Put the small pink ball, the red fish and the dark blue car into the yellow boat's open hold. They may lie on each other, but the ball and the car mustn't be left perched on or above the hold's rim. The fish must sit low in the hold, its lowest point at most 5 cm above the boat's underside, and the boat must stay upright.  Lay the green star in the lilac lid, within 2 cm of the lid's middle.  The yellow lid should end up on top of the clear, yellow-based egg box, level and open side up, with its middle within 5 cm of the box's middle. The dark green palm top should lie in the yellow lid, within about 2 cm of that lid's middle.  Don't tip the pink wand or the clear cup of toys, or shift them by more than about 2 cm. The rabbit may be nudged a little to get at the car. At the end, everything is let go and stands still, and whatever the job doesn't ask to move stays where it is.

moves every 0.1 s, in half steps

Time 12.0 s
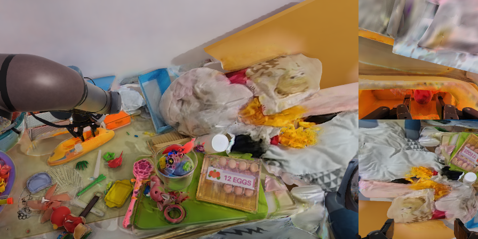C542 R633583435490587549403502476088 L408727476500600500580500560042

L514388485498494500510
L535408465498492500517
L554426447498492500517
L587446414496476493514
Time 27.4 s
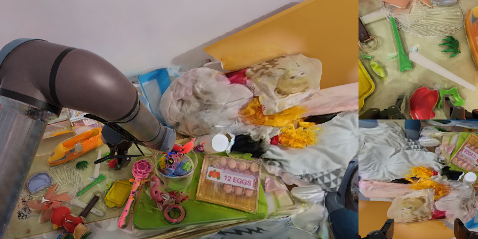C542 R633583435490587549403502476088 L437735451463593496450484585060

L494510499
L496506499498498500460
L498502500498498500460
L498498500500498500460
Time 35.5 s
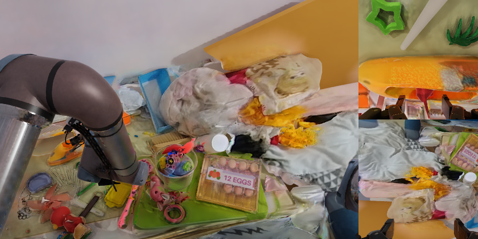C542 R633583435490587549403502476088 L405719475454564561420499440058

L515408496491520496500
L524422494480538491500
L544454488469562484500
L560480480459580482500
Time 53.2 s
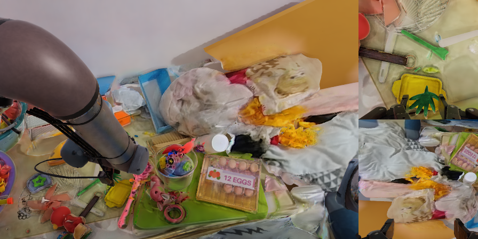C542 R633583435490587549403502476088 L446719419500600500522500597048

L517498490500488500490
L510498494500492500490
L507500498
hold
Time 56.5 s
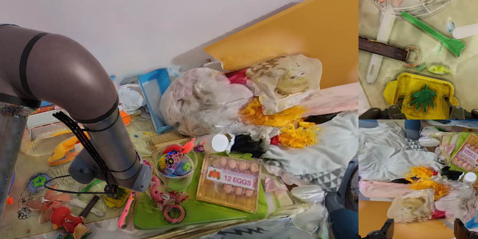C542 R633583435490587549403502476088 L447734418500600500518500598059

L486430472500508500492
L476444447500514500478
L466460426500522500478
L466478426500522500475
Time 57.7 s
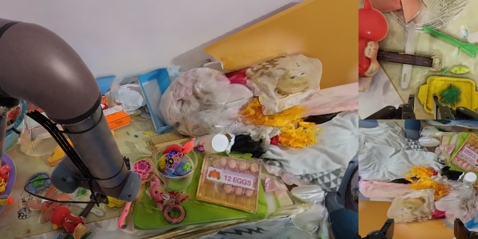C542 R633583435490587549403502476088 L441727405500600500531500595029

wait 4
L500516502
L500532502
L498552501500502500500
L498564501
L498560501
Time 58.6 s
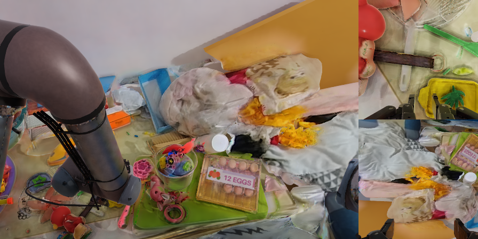C542 R633583435490587549403502476088 L441730405500600500531500595029

L498554500
L498542500
L500532500
L500520500
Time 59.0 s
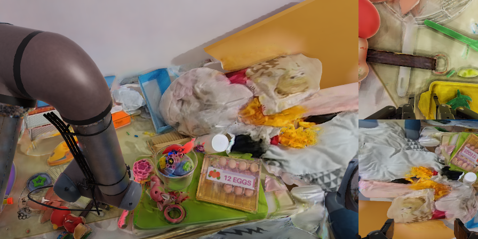C542 R633583435490587549403502476088 L441737405500600500532500595029

L500514500
L500508500500502502471
L500504500500502502471
L500502500500502502471
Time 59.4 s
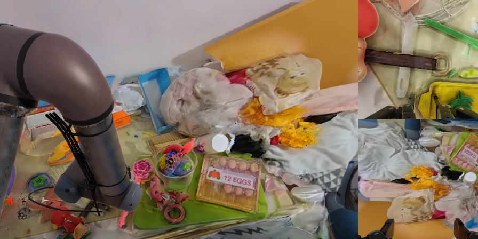C542 R633583435490587549403502476088 L441737405500600500532500595025

L500498500
L500498500500500500478
L500498500500500500482
L500498500500500500482
L500498500500500500482
L492482500
L482466500
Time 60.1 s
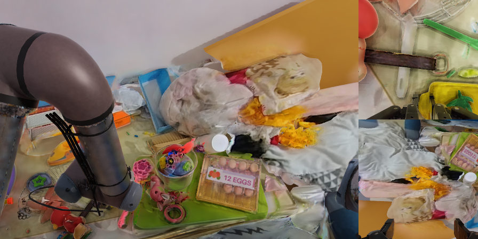C542 R633583435490587549403502476088 L441737405500600500532500595018

L466434504
L453408507
L460376529
L468354548
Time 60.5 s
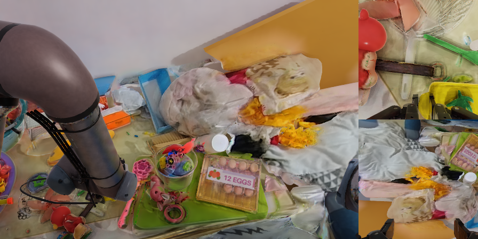C542 R633583435490587549403502476088 L437729406500600500532500595018

L487336571
L501324591
L532324598
L558328602
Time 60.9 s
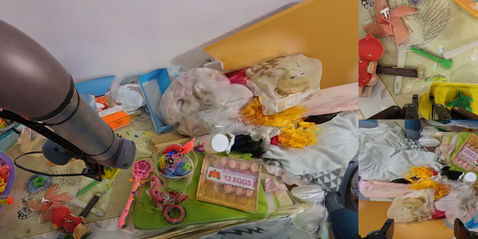C542 R633583435490587549403502476088 L436707416500600500532500595018

L601350592
L639372581
L670406564
L692432548
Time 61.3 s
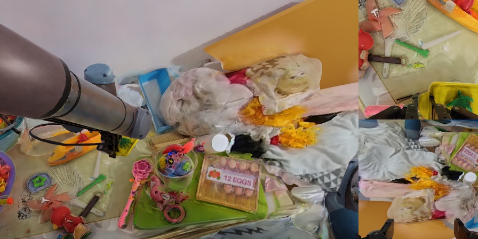C542 R633583435490587549403502476088 L451692426500600500532500595018

L707458536
L716476525
L720490518
L721496514
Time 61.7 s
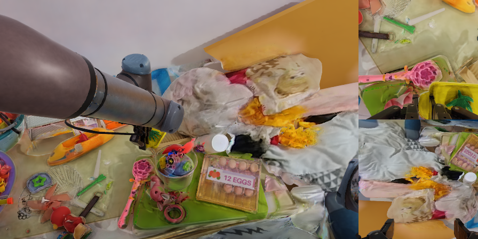C542 R633583435490587549403502476088 L476688430500600500532500595018

L722498510
L722500510
L722508500
L722516492
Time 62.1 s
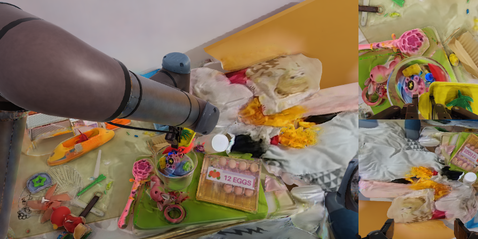C542 R633583435490587549403502476088 L499688432500600500532500595018

L710532473
L700544454
L676564429
L656578408
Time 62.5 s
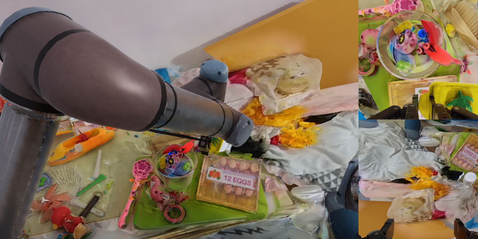C542 R633583435490587549403502476088 L527692427500600500532500595018

L620580405
L590576407
L558564421
L537550439
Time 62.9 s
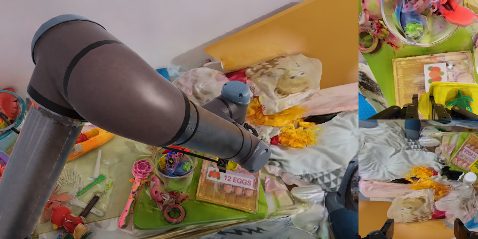C542 R633583435490587549403502476088 L539701416500600500532500595018

L521536456
L511526470
L507518481
L503512488
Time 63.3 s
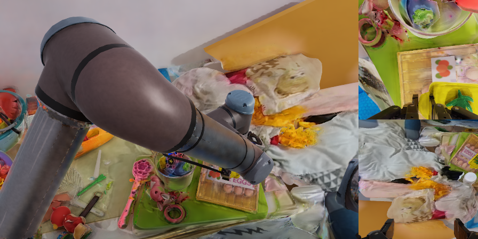C542 R633583435490587549403502476088 L541704412500600500532500595018

L501508494
L501506496
L500504498
hold
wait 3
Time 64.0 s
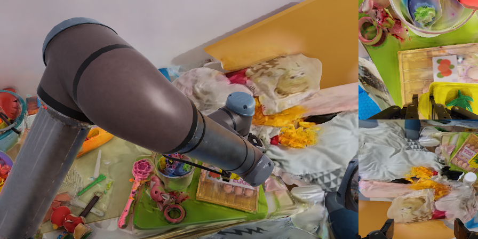C542 R633583435490587549403502476088 L541705411500600500532500595018

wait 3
L495518503
L491538504
L490562506
L488580505
L491578504
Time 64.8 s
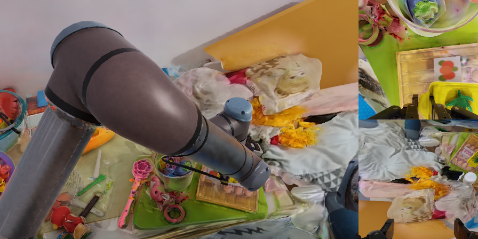C542 R633583435490587549403502476088 L541710412500600500532500595018

L493572502
L496554501
L498540501
L500526502
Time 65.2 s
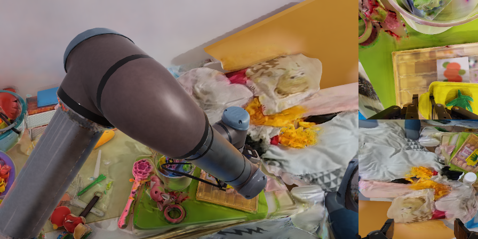C542 R633583435490587549403502476088 L540718412500600500532500595018

L500514502
L500508502500500500514
L500502502500500500511
L500500502500500500511
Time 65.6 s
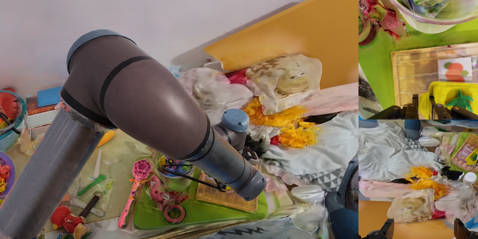C542 R633583435490587549403502476088 L540720412499600500532500595018

L501498502500500500511
L501498502500500500511
hold
hold
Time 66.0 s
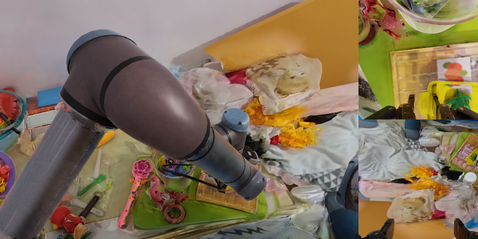C542 R633583435490587549403502476088 L540720412499600500532500595029

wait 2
L498484500
L498466500
L500432500
L504400501
L511376498500500498528
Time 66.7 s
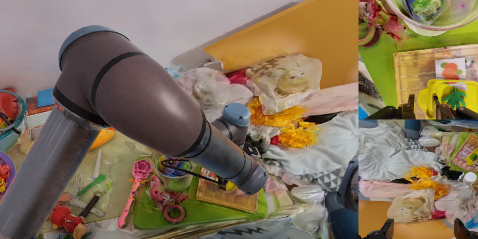C542 R633583435490587549403502476088 L540714412499600500532501595029

L521360499500500498528
L527368500500500498540
L529380499500500498540
L525406498500500500540
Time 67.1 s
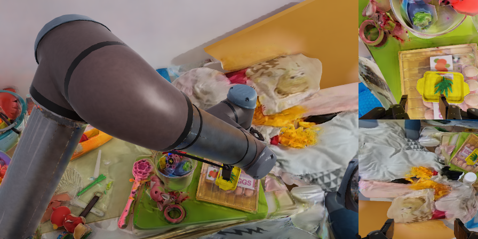C542 R633583435490587549403502476088 L542699412500600500532500595056

L521428499500500500534
L517448498500500500526
L513462499500500500519
L508476500502500500515
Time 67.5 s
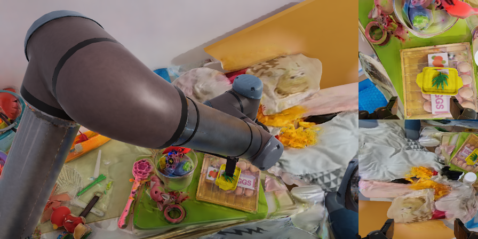C542 R633583435490587549403502476088 L544692412499600499532501595083

L506484499502500499508
L504490501
L502494500
L502496500
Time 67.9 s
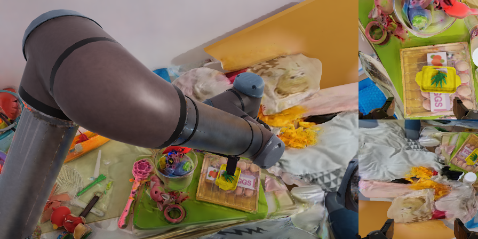C542 R633583435490587549403502476088 L545690412500600500532500595088

hold
hold
hold
hold
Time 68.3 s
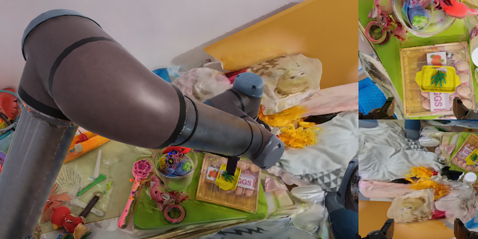C542 R633583435490587549403502476088 L545690412500600500532500595088

hold
hold
hold
hold
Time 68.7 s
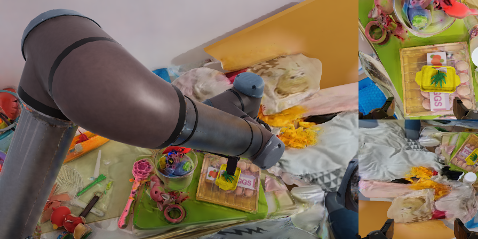C542 R633583435490587549403502476088 L545690412500600501532499595088

hold
hold
hold
hold
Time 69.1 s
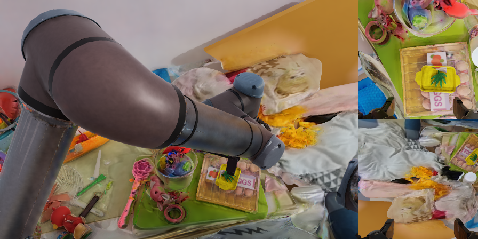C542 R633583435490587549403502476088 L545690412500600501532499595088

hold
hold
hold
hold
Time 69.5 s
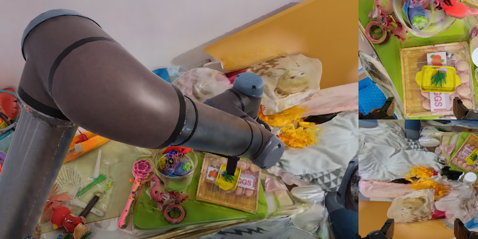C542 R633583435490587549403502476088 L545690412500600500532500595088

done
